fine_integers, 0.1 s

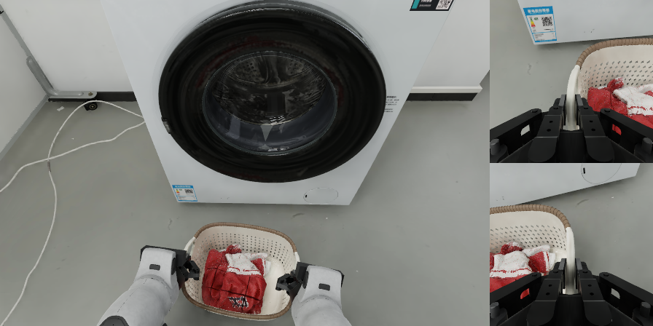R 902 -92 170, 64 5 -77, -13 -98 -17, 10. L 940 201 171, 67 -9 -74, -12 -99 1, 11. Camera 659 21 934, 62 3 -79, 3 -100 -2
90212,-9160,17015,-28336,2731,-10107,1046,93999,20056,17140,28787,-1676,11145,1085

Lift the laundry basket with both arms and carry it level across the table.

90026,-9342,17111,-28362,2691,-10067,32,93899,20302,17334,28872,-1742,11129,5
